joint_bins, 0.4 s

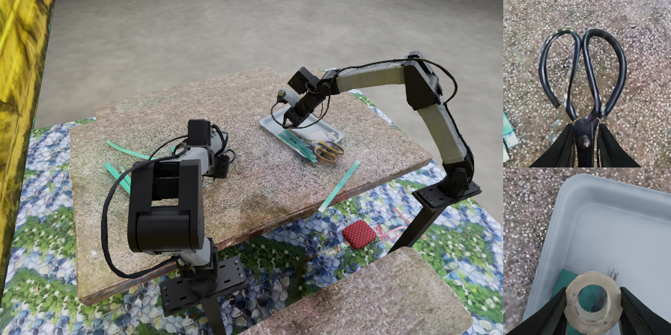R joints 38 133 108 -34 3 5, 452 -52 54, 43 28 -86, 54 -84 0, 41. L joints -19 72 36 -16 10 12, 295 270 88, 52 -36 -77, -56 -83 0, 20. Camera -291 385 715, 64 -25 -73, -36 -93 0

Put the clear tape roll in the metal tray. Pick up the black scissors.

108 145 145 129 130 132 72 104 206 209 102 173 186 10
